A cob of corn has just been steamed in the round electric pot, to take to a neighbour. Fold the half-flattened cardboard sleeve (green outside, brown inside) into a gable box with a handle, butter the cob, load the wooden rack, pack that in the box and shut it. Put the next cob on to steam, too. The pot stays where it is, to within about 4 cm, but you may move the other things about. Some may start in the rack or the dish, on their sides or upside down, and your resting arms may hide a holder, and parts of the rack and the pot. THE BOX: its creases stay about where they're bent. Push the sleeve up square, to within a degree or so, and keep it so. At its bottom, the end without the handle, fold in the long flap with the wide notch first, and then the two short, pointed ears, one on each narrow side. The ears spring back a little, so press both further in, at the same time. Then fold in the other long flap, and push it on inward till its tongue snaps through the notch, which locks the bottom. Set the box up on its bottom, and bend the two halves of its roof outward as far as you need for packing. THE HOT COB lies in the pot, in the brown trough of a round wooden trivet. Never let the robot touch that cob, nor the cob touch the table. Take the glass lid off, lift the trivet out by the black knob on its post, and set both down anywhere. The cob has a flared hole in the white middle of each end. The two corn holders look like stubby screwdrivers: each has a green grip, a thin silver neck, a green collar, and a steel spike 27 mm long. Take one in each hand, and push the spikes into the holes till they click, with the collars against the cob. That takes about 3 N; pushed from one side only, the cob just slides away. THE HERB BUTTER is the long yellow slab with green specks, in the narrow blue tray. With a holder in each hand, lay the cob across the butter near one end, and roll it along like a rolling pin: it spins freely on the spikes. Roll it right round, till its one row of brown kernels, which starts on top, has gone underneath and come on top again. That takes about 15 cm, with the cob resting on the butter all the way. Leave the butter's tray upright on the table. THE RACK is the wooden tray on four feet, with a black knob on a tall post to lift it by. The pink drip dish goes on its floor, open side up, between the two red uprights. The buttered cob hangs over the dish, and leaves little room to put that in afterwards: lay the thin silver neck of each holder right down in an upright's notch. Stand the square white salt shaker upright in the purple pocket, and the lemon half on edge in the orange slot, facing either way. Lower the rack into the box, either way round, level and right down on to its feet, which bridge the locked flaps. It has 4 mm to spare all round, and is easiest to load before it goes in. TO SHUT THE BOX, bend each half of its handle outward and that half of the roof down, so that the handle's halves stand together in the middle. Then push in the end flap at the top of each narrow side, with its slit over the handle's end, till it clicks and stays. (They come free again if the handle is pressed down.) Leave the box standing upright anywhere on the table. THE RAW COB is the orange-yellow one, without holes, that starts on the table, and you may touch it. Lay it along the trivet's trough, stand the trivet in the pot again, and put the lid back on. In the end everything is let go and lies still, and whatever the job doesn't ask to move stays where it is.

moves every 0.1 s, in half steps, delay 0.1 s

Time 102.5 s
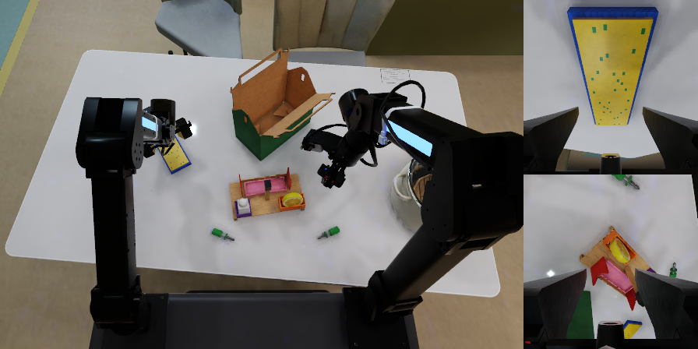C566 R544677325479597493439481423053 L420717373474587542415500448080

R616488502498556496508
R616486500500556496505
R616482500504556494508
R614480499506554492506
R616476502510552490506
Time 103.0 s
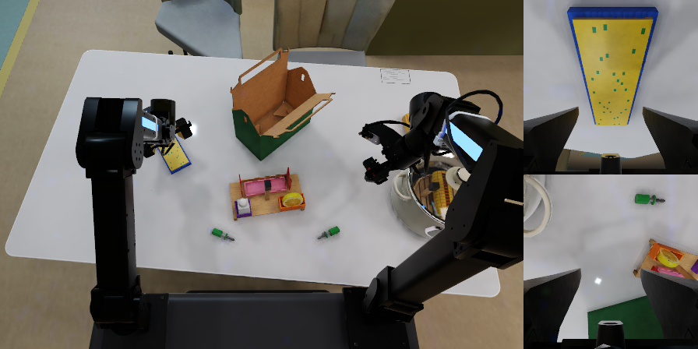C566 R572674324481598503410484458065 L420717373474587542415500448080

R618476506513550489500
R620478506515548487500
R622480506517548485500
R624486506519548485500
R624492508523548483500
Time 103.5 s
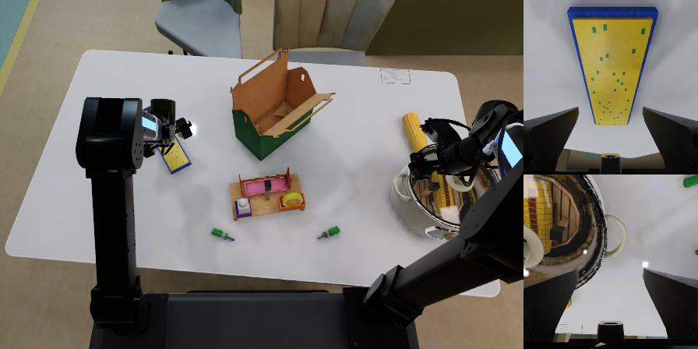C566 R600671324495598519400496496068 L420717373474587542415500448080

R610502509521544487500
R596508511518538491500
R574512510516530497500
R562506511514524497500
R539502512512516499500
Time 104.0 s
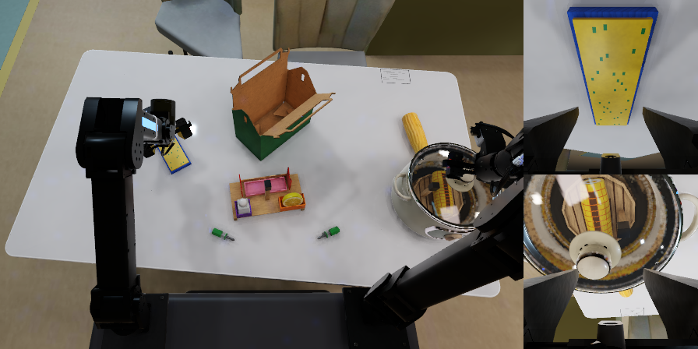C566 R621674324508595529403501524068 L420717373474587542415500448080

R528498509508512498500
R514496509506506498500
R508494506
R506494506
R504496506
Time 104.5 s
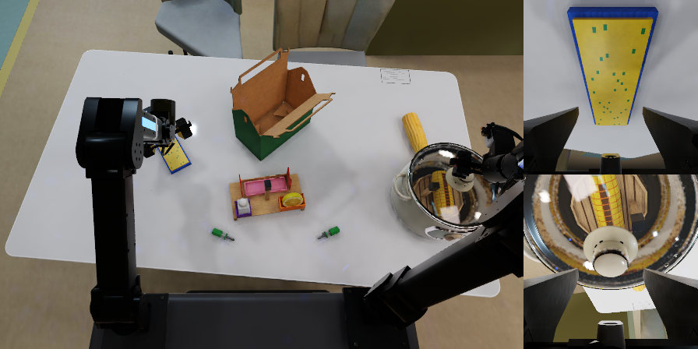C566 R624674325510594532404500528068 L420717373474587542415500448080

R504494506
R504494504
R502496504
R502496504
R504494506
R502496504
R502496504
R502496504
R502494504
R502496504
R502496504
R502496504
R502496504
R502496504
R502496504
R502496504
R502496502
R500496502
hold
R502496502
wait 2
R502512504 L498516504
R502528506 L494532508
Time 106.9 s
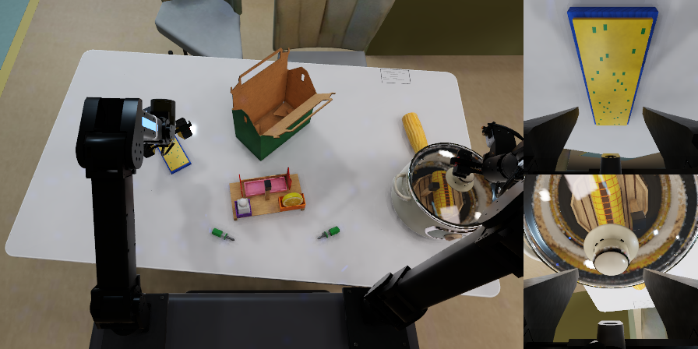C566 R625674326510594532404501529068 L420718374474587542415500448080

R502536508 L494536506
R500536506 L494530506
R502528506 L498522510
R502524506 L498520508
R502514504 L498512504
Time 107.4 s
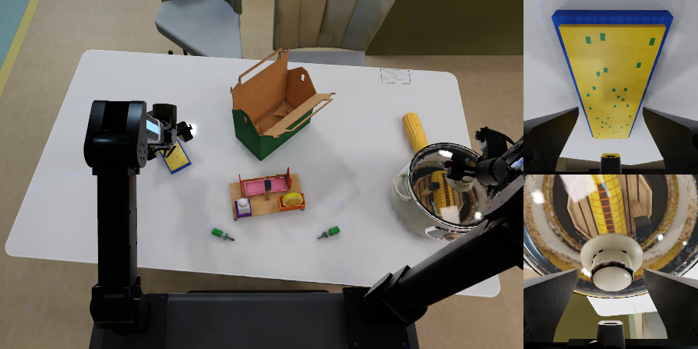C566 R625682327510594533404500529068 L419725375474587542415500447080

R500506502 L500504502
R498502500498500500460 L500500502502502500460
R498502500498500500460 L500500502502502500460
R500504500498500500460 L502500500500502500460
R500504498498500500460 L502500500500500500460
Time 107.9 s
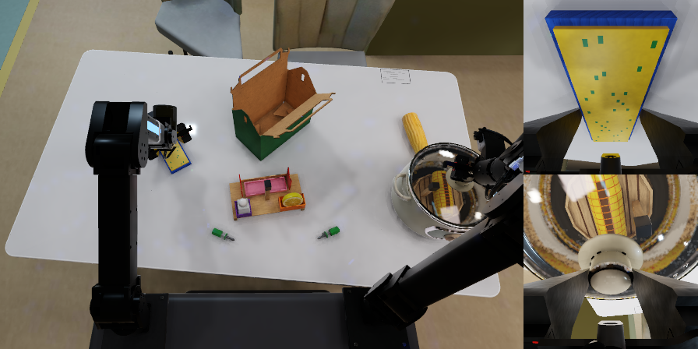C566 R625682327510594533404500529044 L419726375474587542415500448070

R500502498498500500460 L502500500500500500460
R500502498498500500460
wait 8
R498484504500498498490 L500486496
R496468510502498496490 L502472494502502500490
R483446517502494498490 L507448484502504500490
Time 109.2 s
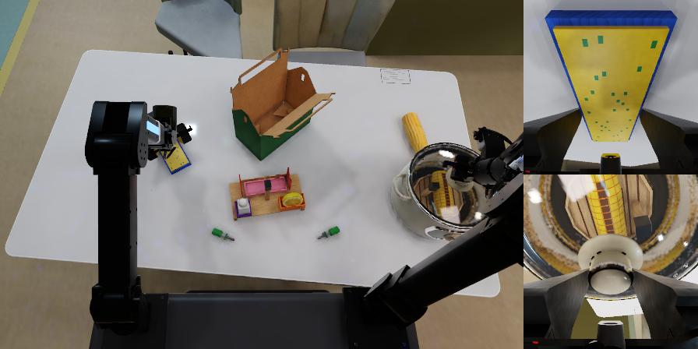C566 R624682327510595531404501528044 L419725373474588541415499448070

R477426525506492498490 L509430484504506500490
R444448547510480498490 L520446455504520500490
R419478566510470496490 L532472421504530500490
R396496573508466498490 L541494402502538500490
R397496569508470498490 L542492408504540502490
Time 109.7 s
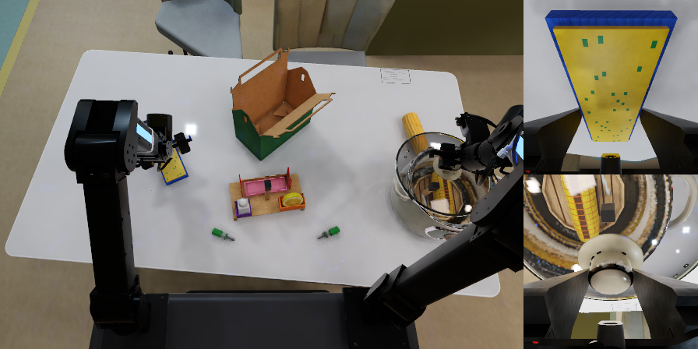C566 R608676335504595530401500511044 L424718355481589542408499460070

R405488570510476496490 L542488420510540500490
R405482570512478497490 L542490420510538500490
R402478573512478499490 L531502445508526500490
R400476573512478501490 L521508475508516500490
R408488582512480501490 L510516500510508500490
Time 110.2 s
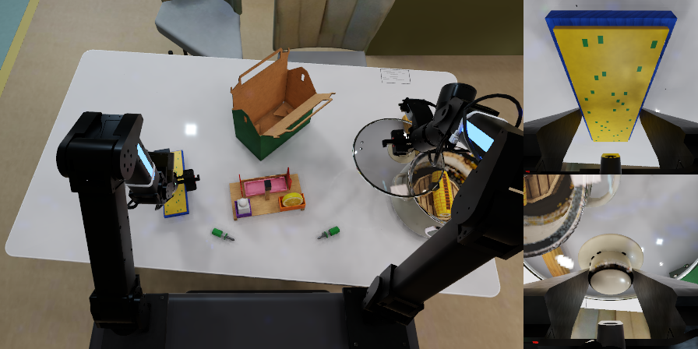C566 R583677348497595531401501490044 L431719337491588546402499482070

R414500586510480500490 L506524502506504500490
R436528589510480500490 L504522504
R456546592512482501490 L504514510
R482566589512486499490 L504508510
R496574586512486499490 L502508508
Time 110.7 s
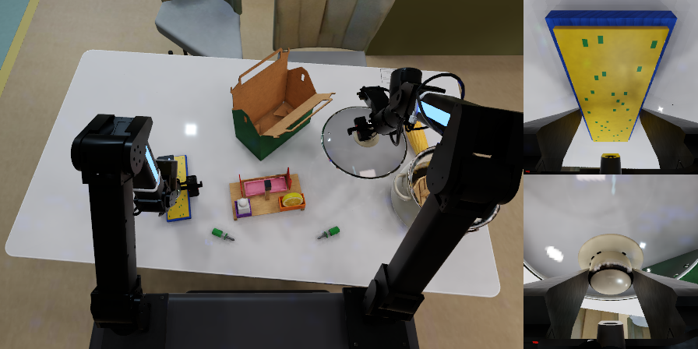C566 R569689363492595529403500475044 L432725336491588547401499483070

R508578580512488501490 L502504506
R514580575512488501490 L500504504
R513562559512492503490 L500502502
R508546546512494503490
R500528534512496503490 L502502504502502500514
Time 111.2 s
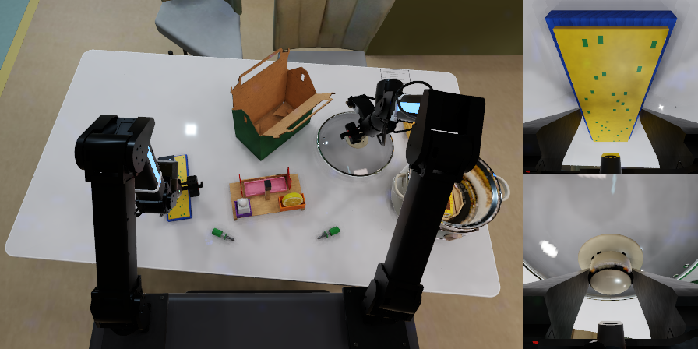C566 R571711373492596528405501469044 L432726337491587548401500483070

R499522530512498503490 L502502502502502500514
R499514526510498504490 L500500502500502500512
R499508524510498504490
R499504522510498502490
R499506516508500502490
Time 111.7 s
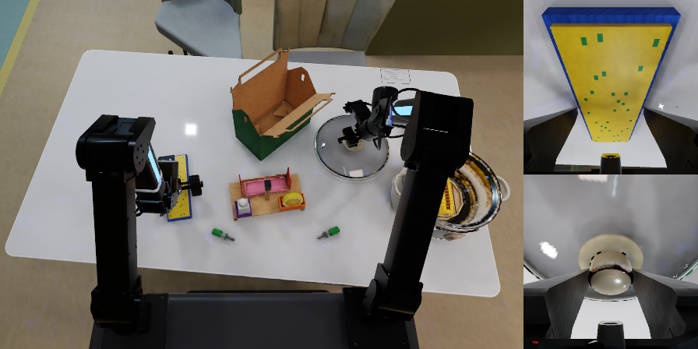C566 R571717375490595530405500468044 L432726337491587549401500483082

R502506510506500502490
R502508508
R502508508
R502506508
R502506504502500500527
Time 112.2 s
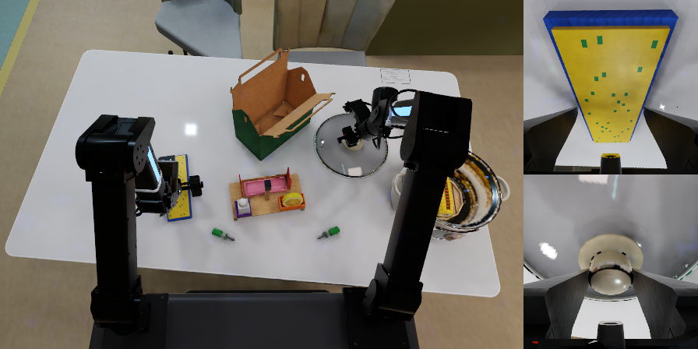C566 R571717376490594531405500468044 L432726337492587548401500484082

R502506504502500500527
R502506502502500500523
R502500504502498500505
R502498504
hold
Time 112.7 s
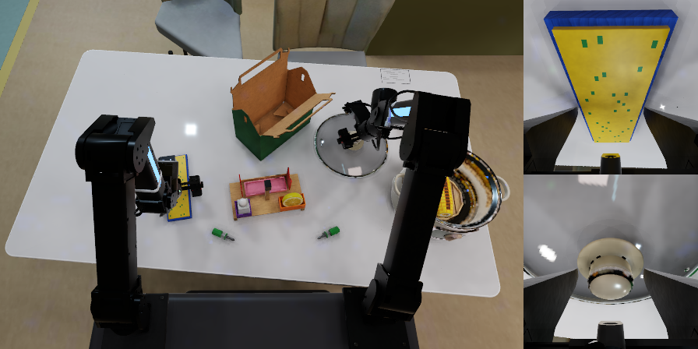C566 R571718375490595531405500468069 L432726337492587548401500484082

hold
hold
hold
hold
hold
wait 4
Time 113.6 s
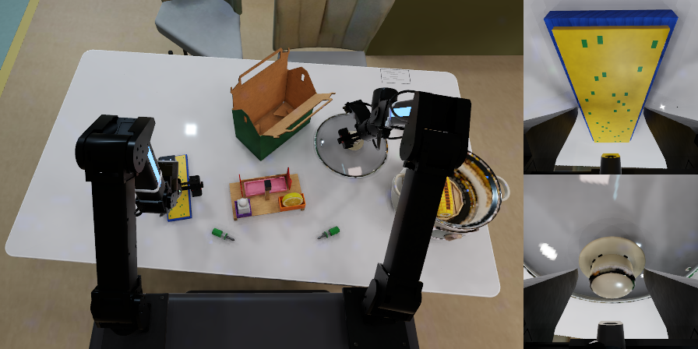C566 R571718376490594531405501467069 L432726337492587548401500484082

hold
R502486496 L504486494
R502470494 L507472488
R509442486 L509452480500502500500
R511422482 L511440471
R534424462498474506500 L522456465502528496496
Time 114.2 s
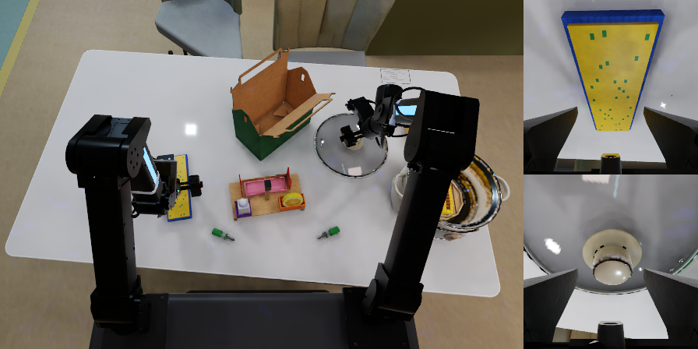C566 R572709374490594532405501468069 L434717334493586550401500486082

R553432442496448510500 L528480463502552494500
R570442423495436512500 L536498464504568492493
R572444421498432510500 L537498472508572492494
R562442423501428512489 L541500470508574492492
R560442421503426514489 L540502466508576492495
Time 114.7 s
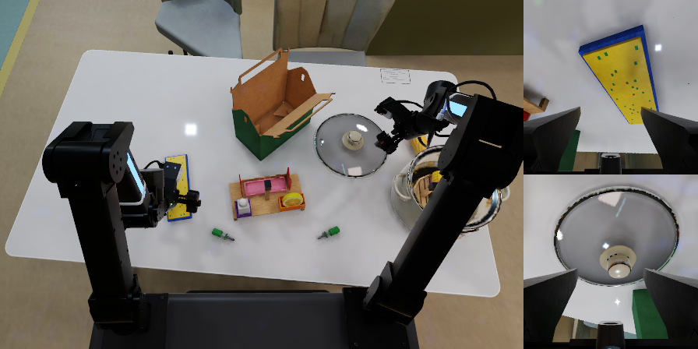C566 R589695360471593523428494431065 L440715326521584549405506532073

R560448415505430514483 L542504462508576492493
R558456409505434514488 L542506458506576492495
R555478403505438512488 L542506456506574490492
R555490401507442512494 L542506454504574490494
R546506410508452510500 L540504452504574490492
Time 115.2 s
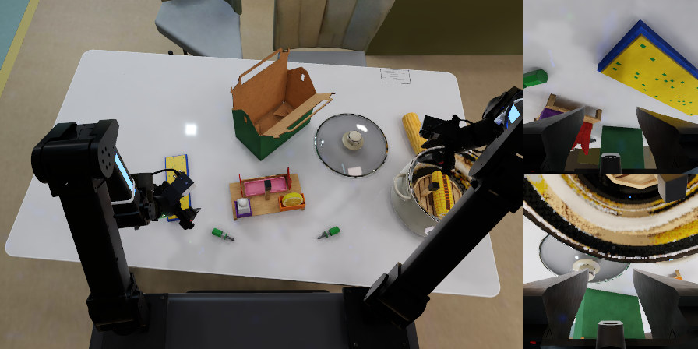C566 R607687341456589512468497405043 L449716319550580534438507578062

R538514420506462508500 L540504450504574490495
R525516437504470506500 L543504446503574488492
R521514447502478504500 L541502446503574488494
R510508462500484504500 L541500446503574488492
R503504472498490504500 L541500442501574488495
